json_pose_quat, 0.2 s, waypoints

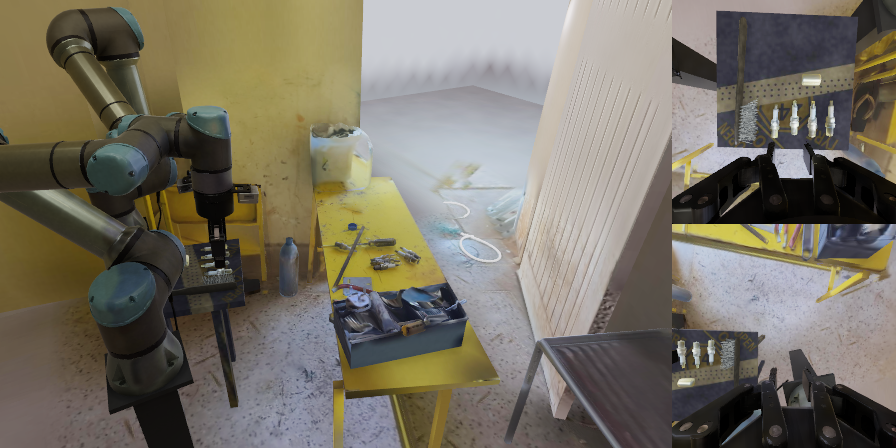R 195 -263 192, -6 1 -100, -22 -98 1, 36. L 251 -22 112, 0 0 -100, 22 98 0, 40. Camera 66 -1050 728, 40 76 -51, 88 -47 0
{"right": {"position": [0.195, -0.263, 0.192], "rotation": [0.001, -0.993, 0.112, 0.033], "gripper": 0.036}, "left": {"position": [0.251, -0.022, 0.112], "rotation": [0.000, -0.110, -0.994, -0.001], "gripper": 0.040}}

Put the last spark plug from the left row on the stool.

{"left": {"position": [0.274, -0.002, 0.137]}}
